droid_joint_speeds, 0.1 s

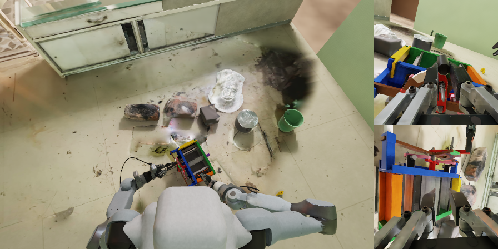R joints -45 20 -54 127 -45 -25 -7, 274 -83 246, 53 53 -66, 50 43 75, 19. L joints 75 -61 -14 -71 -39 -22 63, 345 81 210, 45 -89 1, -84 -43 33, 16. Camera 46 15 1509, 41 -2 -91, 0 -100 2

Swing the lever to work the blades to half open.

[0.00, 0.00, 0.00, 0.00, 0.00, 0.00, 0.00, 0.81, -0.03, 0.01, 0.00, 0.01, -0.04, 0.12, 0.02, 1.00]
